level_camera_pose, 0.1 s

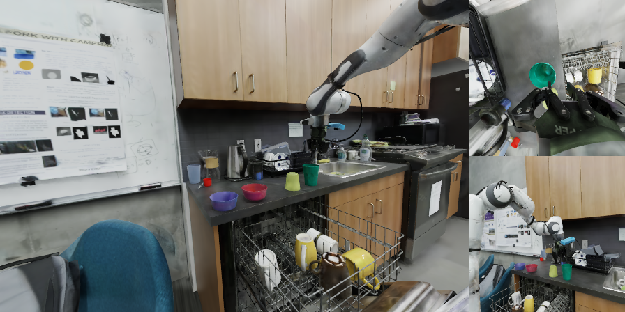R 424 128 854, -1 99 13, 21 13 -97, 45. Camera 292, -1 11 99, 100 6 0
R606532464499599513521513403045

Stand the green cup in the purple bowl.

R607533465497599512522513403044
